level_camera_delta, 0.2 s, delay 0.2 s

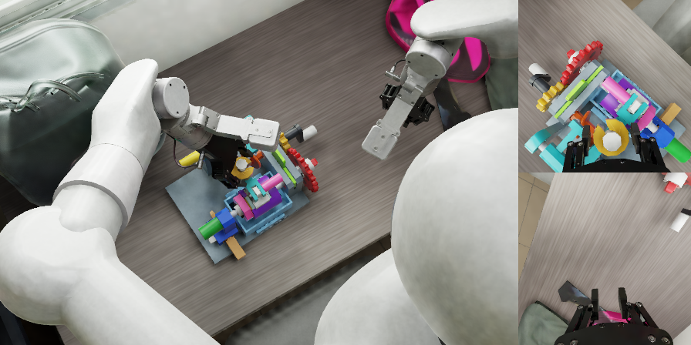R 246 1034 455, 0 100 0, -87 0 50, 24. L -31 1082 376, 48 87 -10, -20 -1 -98, 50. Camera 1220, 0 95 32, 100 0 0

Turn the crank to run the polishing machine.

R478521512491507516508 L484475504501503502501
